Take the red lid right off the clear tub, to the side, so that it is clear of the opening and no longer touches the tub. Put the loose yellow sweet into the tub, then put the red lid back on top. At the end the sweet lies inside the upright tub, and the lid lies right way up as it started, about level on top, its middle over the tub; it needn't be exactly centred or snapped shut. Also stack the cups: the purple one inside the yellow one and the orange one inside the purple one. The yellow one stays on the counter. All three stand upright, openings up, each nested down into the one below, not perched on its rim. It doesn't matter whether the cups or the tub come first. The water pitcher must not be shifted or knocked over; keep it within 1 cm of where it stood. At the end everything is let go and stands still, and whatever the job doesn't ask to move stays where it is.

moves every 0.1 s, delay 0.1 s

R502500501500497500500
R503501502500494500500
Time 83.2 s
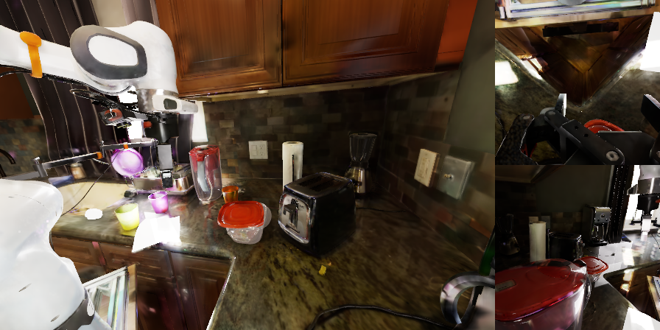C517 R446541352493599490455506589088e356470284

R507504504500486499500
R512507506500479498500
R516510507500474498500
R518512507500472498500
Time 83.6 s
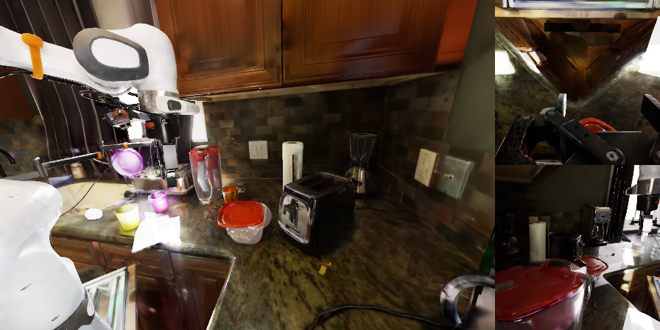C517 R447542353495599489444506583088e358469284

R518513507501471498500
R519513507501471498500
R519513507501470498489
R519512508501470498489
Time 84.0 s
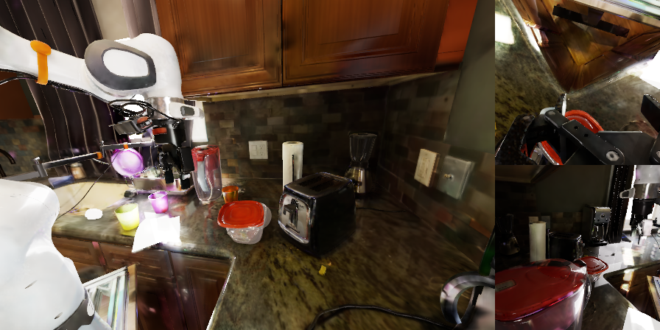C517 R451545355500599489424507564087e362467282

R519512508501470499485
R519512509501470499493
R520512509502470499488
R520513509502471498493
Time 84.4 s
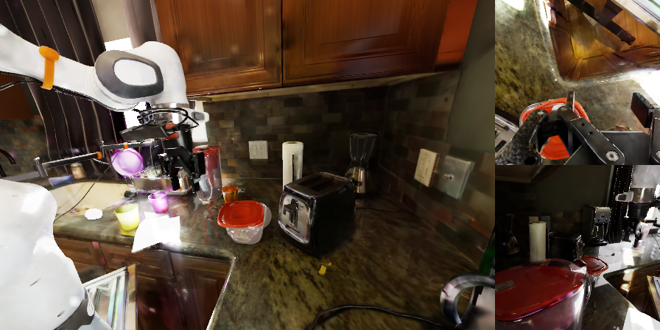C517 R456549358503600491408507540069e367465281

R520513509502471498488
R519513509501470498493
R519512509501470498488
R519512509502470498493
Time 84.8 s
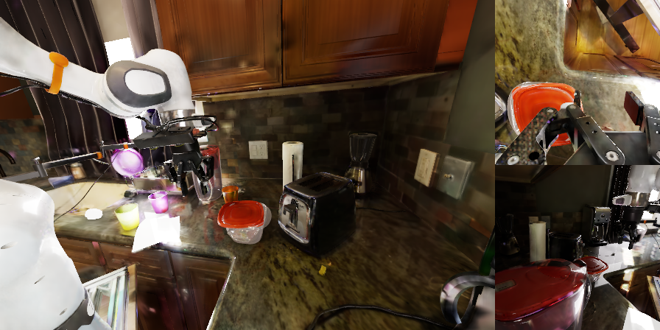C517 R461552360506600494401507513055e373463280

R519512509502470499486
R519513509502470499491
R518514509502470498486
R518515510502470498494
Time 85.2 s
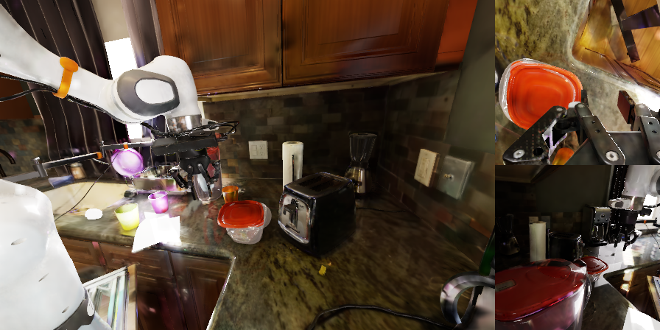C517 R465556363508600498402508484040e378462280

R516516509502470498495
R515517508502471499500
R515518508502471499500
R514519507502470499500
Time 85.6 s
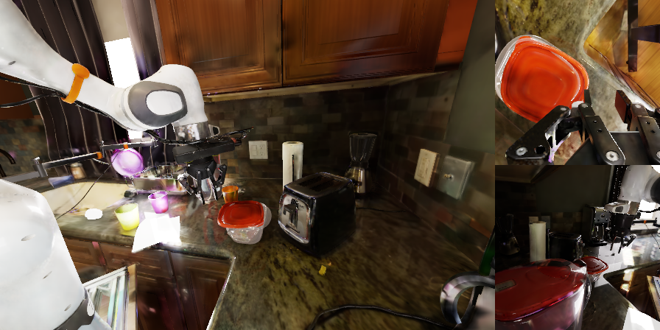C517 R469560365508600503410509457035e384460280

R512520506501474499500
R510520505501480499500
R508518505501485499500
R508516504501488499500
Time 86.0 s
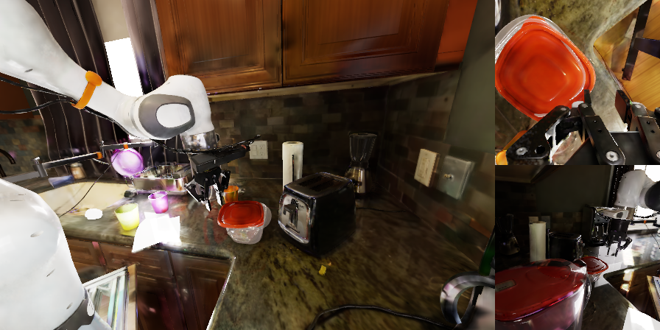C517 R472566366507600506422509437035e389459282

R506511503501491499500
R506509502501494498500
R505508502501496498500
R504509501501497498500
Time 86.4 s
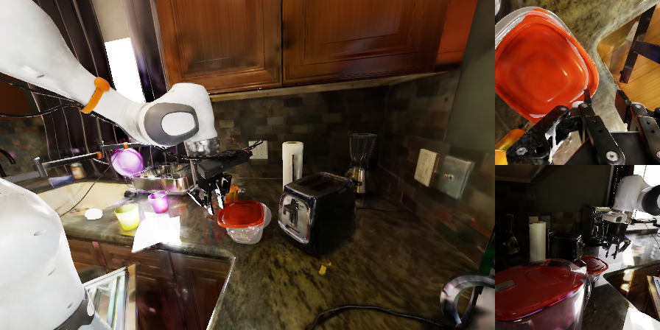C517 R472570367506600506427509432035e392458284

R503510501501497499500
R504510501
R504507501
R504504501
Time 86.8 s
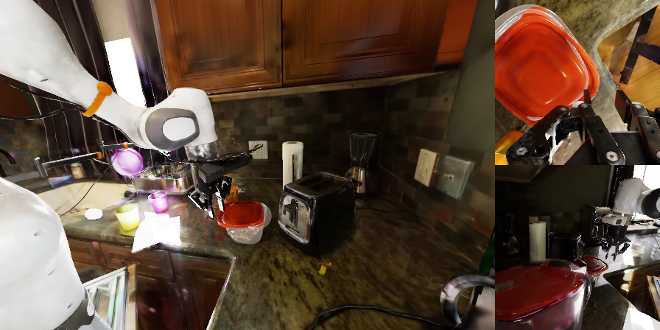C517 R472572367506600507428509432035e393458284

R504502501
R504501501
R504500501
R503500501
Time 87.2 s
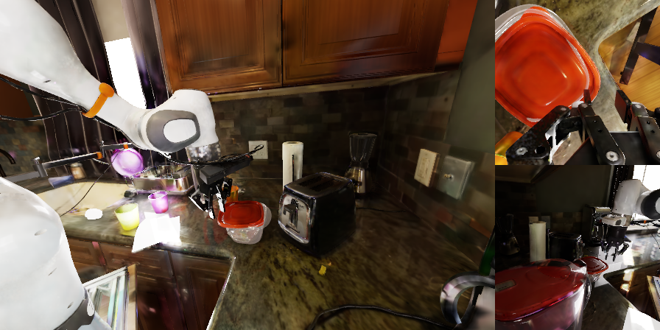C517 R473573367506600507428509431035e393457285

hold
hold
hold
hold
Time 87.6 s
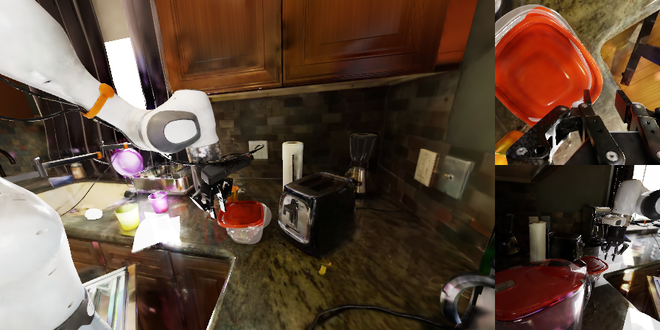C517 R473573367507599507429510430035e394457285

R502510500500501500500
R504520501500503500500
R504526501
R503528500
R502522500
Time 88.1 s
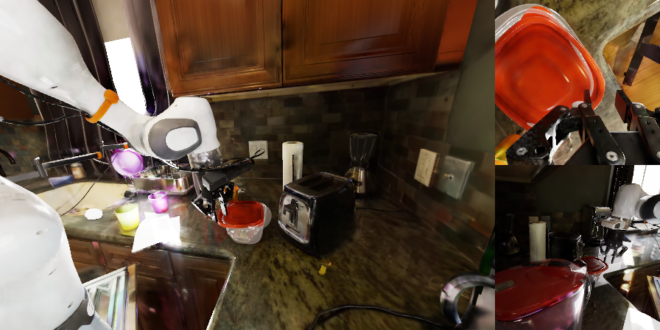C517 R474577367508599508428511431035e396457287

R501516500
R501510501
R501506501
R501503501500501500465
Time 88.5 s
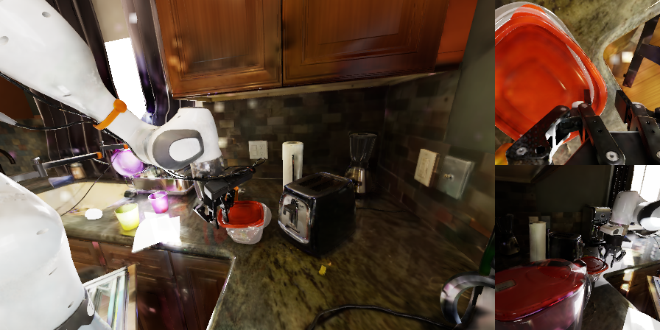C517 R474582367507599507428510431035e398456291

R500501500500501500465
R499501499499501500469
R499502499499501500479
R499502499499501501488
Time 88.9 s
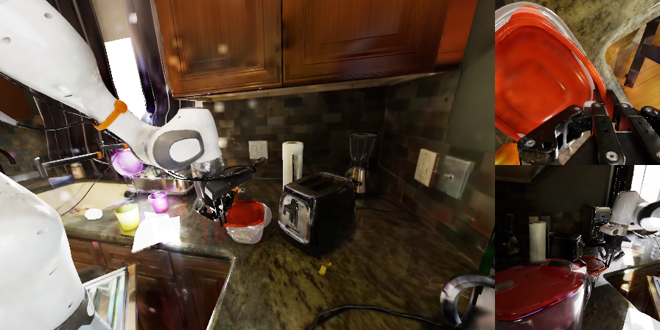C517 R475582368508599508428511431011e399456292

R499501499499501501490
R498492498499501501490
R498483498499501501490
R499468483499502501490
R501454468500504500490
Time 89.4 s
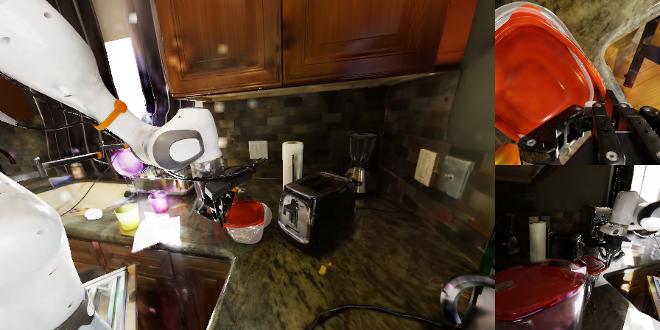C517 R475582367507599507428510431010e398456290

R505456456500505499490
R507464448501506499490
R506475445501505499490
R502485456501503500490
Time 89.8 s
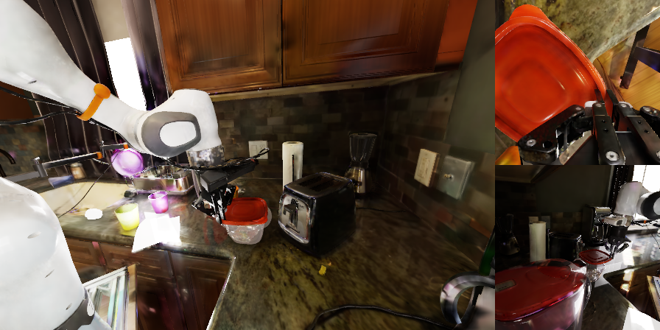C517 R477573357508600506425510435010e390459282

R502494457501503500490
R503499456501503500490
R506502451501504500490e476513484
R504501459501503500490
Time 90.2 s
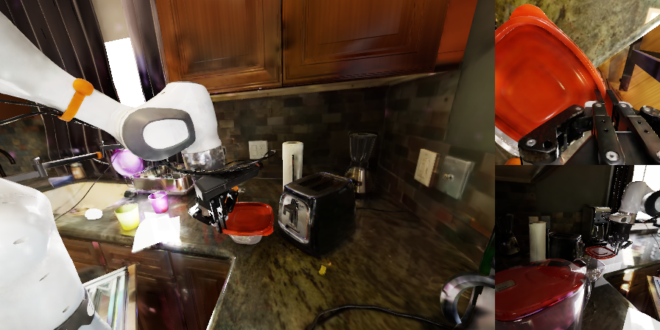C517 R479572345508600506422510439010e384462277

R505503460501504500490
R506506460501504499490
R509509456500505499490
R508507464501504499490
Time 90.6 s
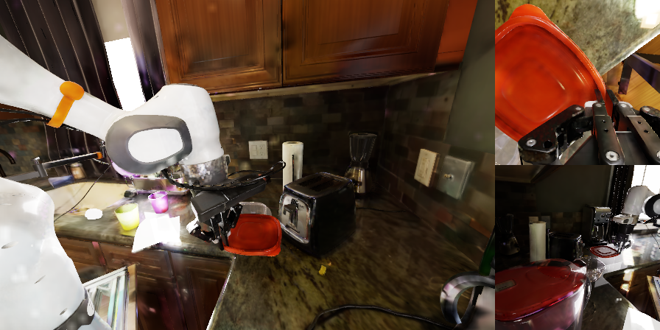C517 R481575333507600505418509443010e381463275

R511516472501504498490
R515526479501504498490
R517536480501504498490
R515531483e530487518
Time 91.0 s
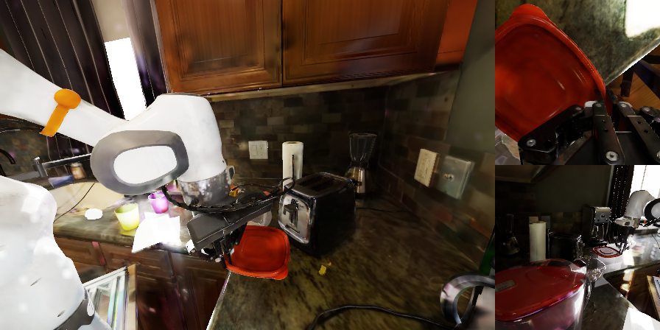C517 R484580325508599506415511448010e382462276

R515534487499502500490
R516537493499502499490
R515533499
R512532499
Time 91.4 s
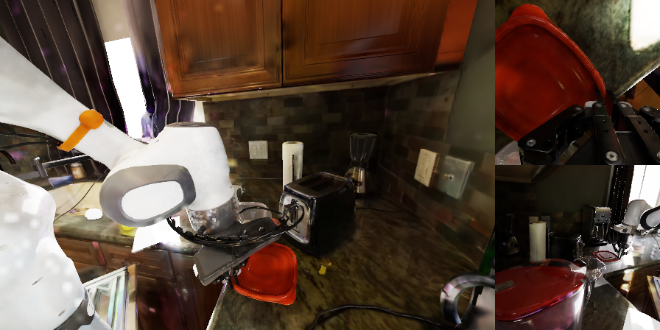C517 R487591322509599507413511451010e392459282

R510530499
R509526499
R508523499
R507515499
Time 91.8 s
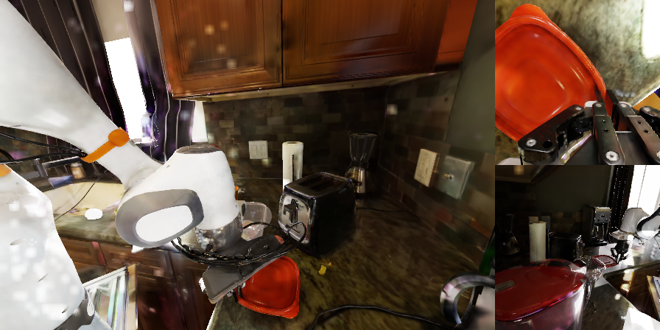C517 R488600322509599505414510451010e403456290

R507507499
R507501500501501500524
R507497501501501500524
R507496500501500500523
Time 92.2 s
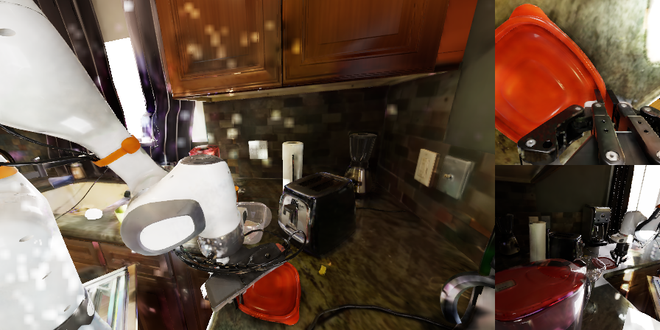C517 R488604322509600504413510451015e408456294

R507496500501500499514
R506489500501500500505
R503482500
R501478501
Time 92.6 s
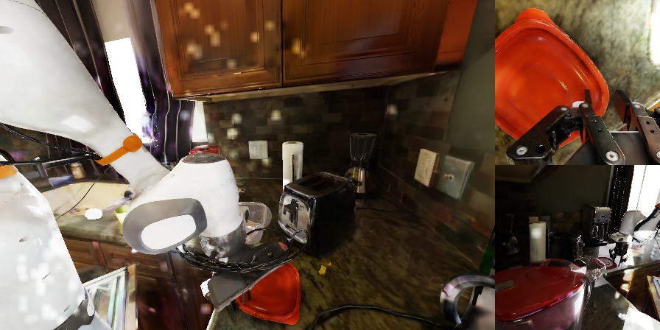C517 R490603322509599505413511451034e407456293

R498474501
R497478500
R496483498
R495489497
